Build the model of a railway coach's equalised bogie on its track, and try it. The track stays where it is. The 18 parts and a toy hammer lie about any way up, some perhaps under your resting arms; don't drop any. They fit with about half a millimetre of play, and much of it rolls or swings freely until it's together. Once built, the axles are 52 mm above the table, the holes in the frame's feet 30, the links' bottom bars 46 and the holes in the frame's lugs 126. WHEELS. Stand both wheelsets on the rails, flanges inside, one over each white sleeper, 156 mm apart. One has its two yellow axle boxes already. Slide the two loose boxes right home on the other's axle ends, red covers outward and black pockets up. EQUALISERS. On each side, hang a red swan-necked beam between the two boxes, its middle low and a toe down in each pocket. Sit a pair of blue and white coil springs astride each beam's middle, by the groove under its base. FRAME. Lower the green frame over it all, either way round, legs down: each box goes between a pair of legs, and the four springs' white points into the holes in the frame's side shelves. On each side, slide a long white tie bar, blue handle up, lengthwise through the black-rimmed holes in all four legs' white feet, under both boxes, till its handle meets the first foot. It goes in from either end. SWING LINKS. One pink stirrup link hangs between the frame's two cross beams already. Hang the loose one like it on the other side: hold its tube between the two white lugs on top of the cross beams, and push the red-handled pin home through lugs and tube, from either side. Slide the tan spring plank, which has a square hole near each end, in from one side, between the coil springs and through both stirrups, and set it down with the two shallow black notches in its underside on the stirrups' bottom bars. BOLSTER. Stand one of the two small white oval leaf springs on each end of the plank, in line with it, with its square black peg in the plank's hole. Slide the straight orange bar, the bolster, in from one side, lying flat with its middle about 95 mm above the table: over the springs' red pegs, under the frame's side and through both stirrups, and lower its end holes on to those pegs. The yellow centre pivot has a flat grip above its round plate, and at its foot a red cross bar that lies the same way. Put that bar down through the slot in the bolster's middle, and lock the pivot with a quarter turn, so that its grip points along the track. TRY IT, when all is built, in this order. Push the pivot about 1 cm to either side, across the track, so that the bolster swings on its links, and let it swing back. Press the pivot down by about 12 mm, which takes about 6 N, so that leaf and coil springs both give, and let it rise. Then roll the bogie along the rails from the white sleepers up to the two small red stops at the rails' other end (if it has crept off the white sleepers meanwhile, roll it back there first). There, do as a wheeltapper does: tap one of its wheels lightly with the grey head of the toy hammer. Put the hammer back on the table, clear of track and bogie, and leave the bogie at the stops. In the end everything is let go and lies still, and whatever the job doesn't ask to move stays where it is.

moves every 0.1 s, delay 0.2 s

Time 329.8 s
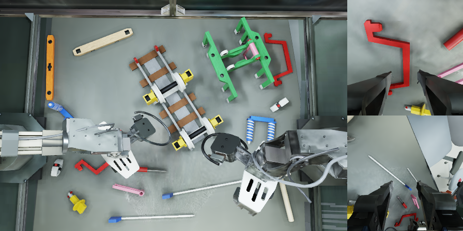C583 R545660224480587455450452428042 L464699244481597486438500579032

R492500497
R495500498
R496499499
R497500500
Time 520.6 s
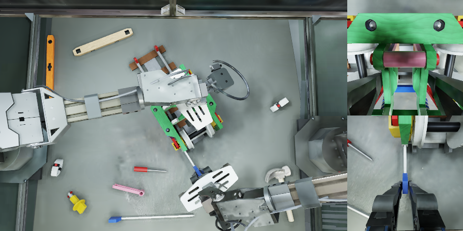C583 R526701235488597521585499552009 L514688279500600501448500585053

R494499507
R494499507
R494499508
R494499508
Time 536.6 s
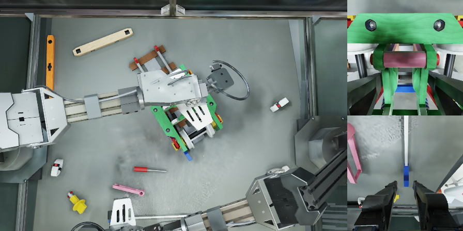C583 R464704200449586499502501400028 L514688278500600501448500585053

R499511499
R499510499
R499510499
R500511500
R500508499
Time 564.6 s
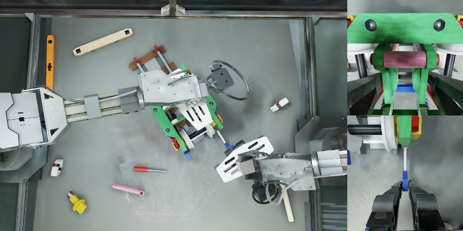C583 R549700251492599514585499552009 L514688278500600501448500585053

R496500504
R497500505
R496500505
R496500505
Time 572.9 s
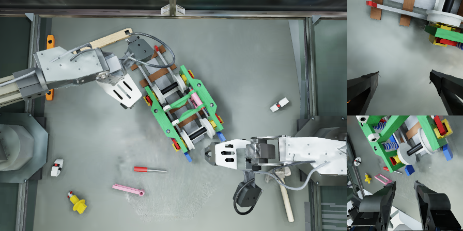C583 R528678247442581493581557490032 L472682289502600502431500572067

R486505488485514508500 L497507498
R486506488485514507500 L498506499
R486506488485514507500 L499505499
R486505487484514507500 L499505499
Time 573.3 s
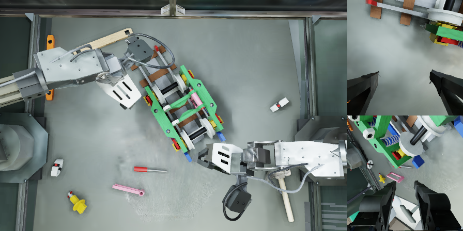C583 R522679242431572489570561464032 L471682288501600501431500572067

R486505487484514506500 L499504499
R486505488484515506500 L499503499
R486507488484515506500
R483504489485515507500
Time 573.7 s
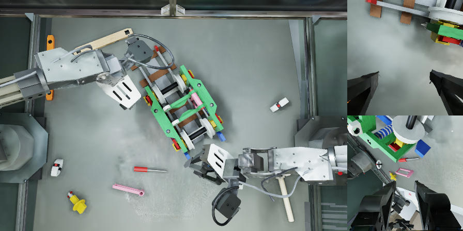C583 R516680237424563488557557441032 L471683288501600501431500572067

R481501489485515507500
R481502490485515507500
R481502490485515508500
R481501490485515508500
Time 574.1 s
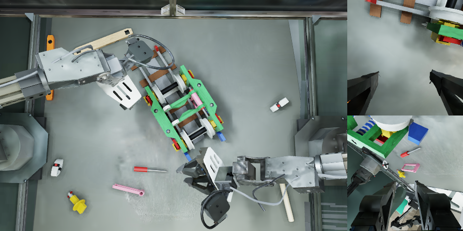C583 R510682232417555491541548422032 L471683288500600501431500572067

R481502490486515508500
R481503489486515509500
R481503488486515509500
R481503488486514510500
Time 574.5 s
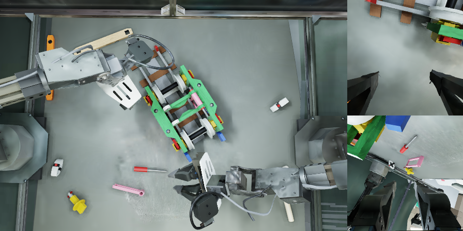C583 R505683229412548496524537410032 L471683288500600501431500572067

R481504489486514510500
R481504489487514510500
R481505488487514511500
R482507488488514511500
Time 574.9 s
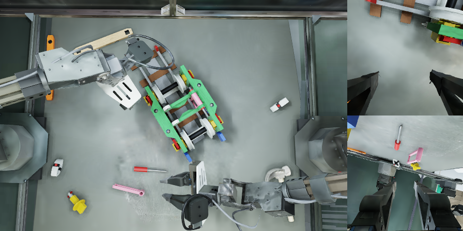C583 R499686224408539504505522403032 L471683288500600501431500572067

R484507491490513510500
R489503494493508508500
R492503496495506506500
R492503499497505505500
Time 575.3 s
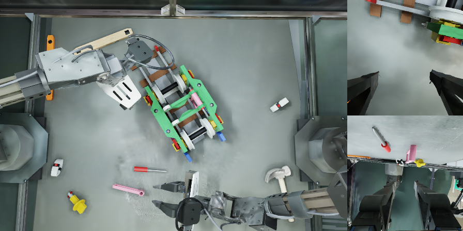C583 R494691220406531513489508401032 L471683288500600501431500572067

R494504498498504504500
R495502499498503504500
R496500499498503503500
R496497499499502503500
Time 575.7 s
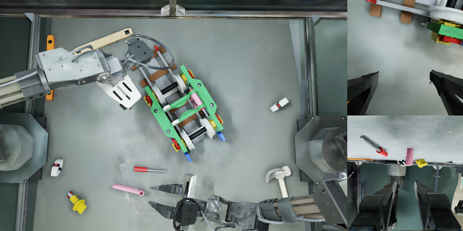C583 R492694220406528518483504402032 L471683288500600501431500572067

R497498498499501503500
R497498499499502503500
R496498498498502503500
R496498498498501503500
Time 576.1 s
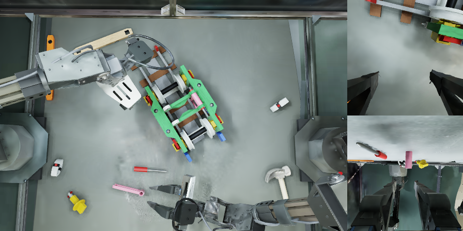C583 R491695220406527520480502402032 L471683288500600501431500572067

R497496499
R498495500
R498493499
R498493500
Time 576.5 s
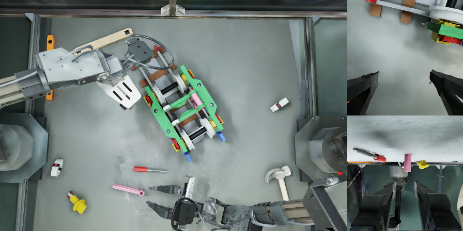C583 R490696219406527520479501402032 L471683288500600501431500572067

R498494500
R499494500
R499494500
R499495500
R499496500
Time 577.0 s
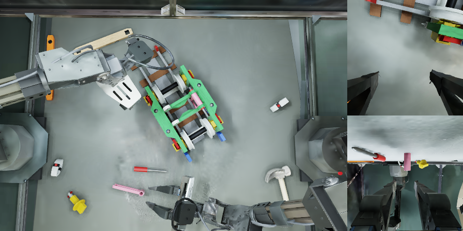C583 R490696219405526520480501402032 L471683288500600501431500572067

R499496500
R500497500
R500497501
R500497500
R499497500
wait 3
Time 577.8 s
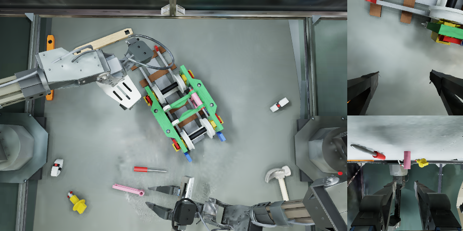C583 R490695219405525520480501402032 L471683288500600501431500572067

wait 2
R497507501500501500500
R494513501500502500500
R492522502500503500500
R492526503
R493525504500502499500
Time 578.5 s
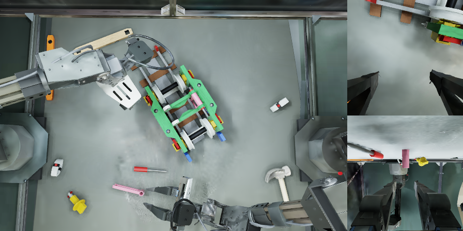C583 R488697218405524521478499402032 L471683288500600501431500572067

R495521505
R496519505
R495517505
R496517504
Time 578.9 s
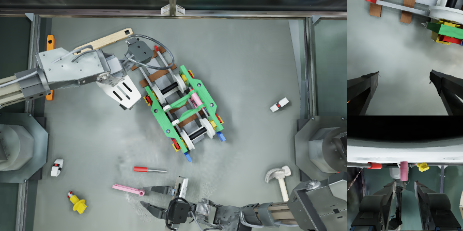C583 R485702219405524522477499403032 L471683288500600501431500572067

R497515505
R498514504
R499512504
R499512505
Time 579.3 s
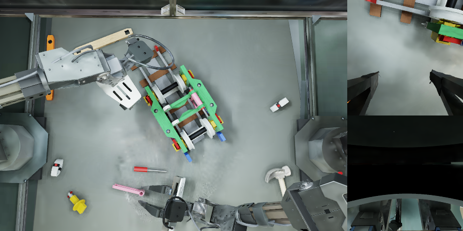C583 R484704219405524522477499403032 L471683288500600501431500572067

R499512504
R498512505
R499510505
R500510505
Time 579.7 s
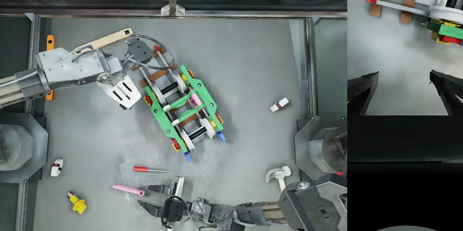C583 R483705219405524522477499403032 L471683288500600501431500572067

R501510504
R502509504
R502510503
R501509504
R501507503
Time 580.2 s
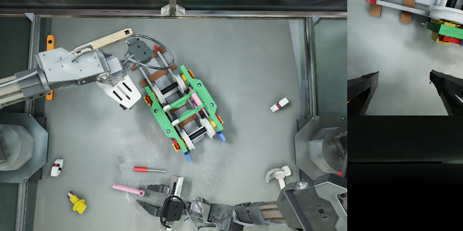C583 R483706219405524522477499403032 L471683288500600501431500572067

R501504503
hold
hold
hold
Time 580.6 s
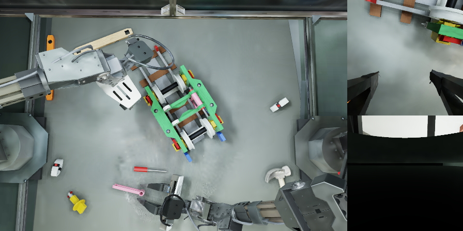C583 R483707220406525522477499403032 L471683288500600501431500572067

R500501501501500499467
R500501500501500499467
R500501500500500499481
R501501500500500499487
R500499499500500500487
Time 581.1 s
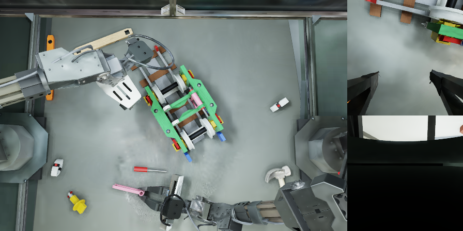C583 R483707220406525522477500403013 L471683288500600501431500572067

R500500500500500500487
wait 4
R501490501
R503480501
R504467503502497499490
R504458507504495498490
R505458512506491495490
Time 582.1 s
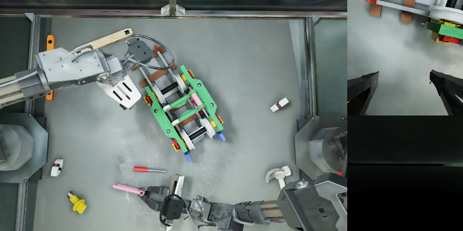C583 R484704220406527522478501403013 L471683288500600501431500572067

R506461515508489493490
R508467517510486491490
R508470518512485490490
R509473517513485491490
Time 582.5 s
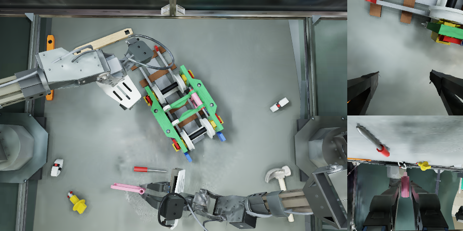C583 R486691226407536512493515401013 L471683288500600501431500572067

R509474518513485492490
R507473516513485493490
R505472515514484494490
R505473515514484495490
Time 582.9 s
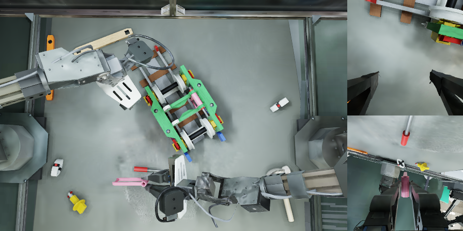C583 R488684231410544502512529405013 L471683288500600501431500572067

R505475515514485495490
R504474515515485495490
R504474514514485496490
R504475515514486496490
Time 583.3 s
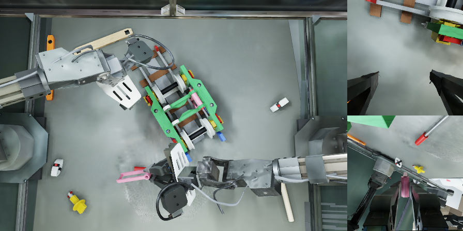C583 R491677237415553494534545417013 L471683288500600501431500572067

R504476517515487495490
R504478518517487495490
R505478518517487495490
R504478518516487495490
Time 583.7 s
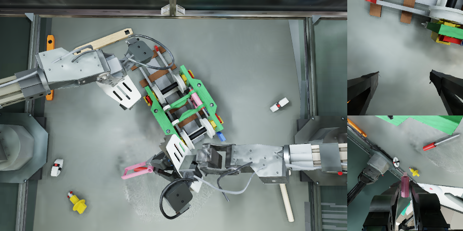C583 R494671243422562490553556437013 L471683288500600501431500572067

R504477517516487495490
R504478517516487495490
R504478517515487495490
R504481516515487494490
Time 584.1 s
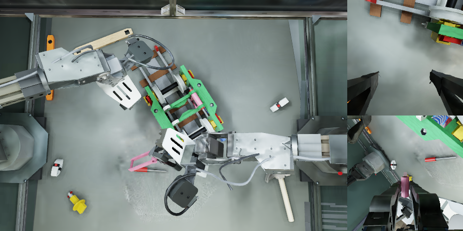C583 R496667248429570491566561457013 L471683288500600501431500572067

R503483516515487493490
R503485516515487492490
R503486516515487492490
R503488516514487491490
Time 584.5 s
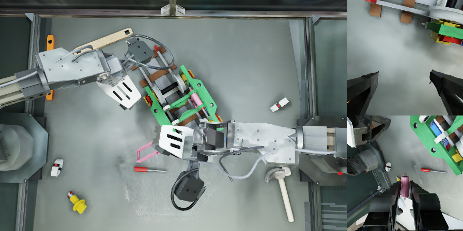C583 R498661255439579494579560486013 L471683288500600501431500572067

R504488516514487491490
R504488516514488490490
R504487516514488490490
R504487516514488489490
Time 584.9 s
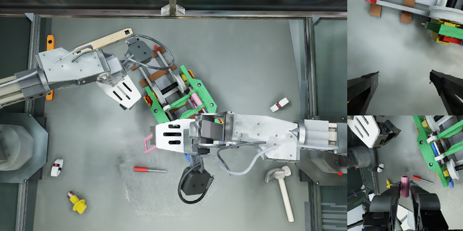C583 R501657260450586500586550510013 L471683288500600501431500572067

R504488517514488488490
R504488517514488487490
R504488516513488487490
R504489514513488486490
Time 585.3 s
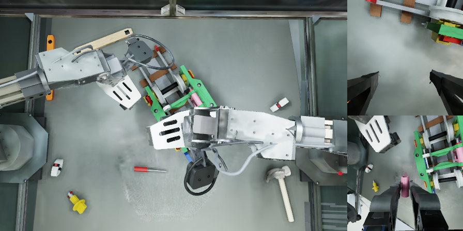C583 R503652266463592509589533531013 L471683288500600501431500572067

R504491513512488486490
R504497512510490486490
R504501512509491486490
R502506509507494489490
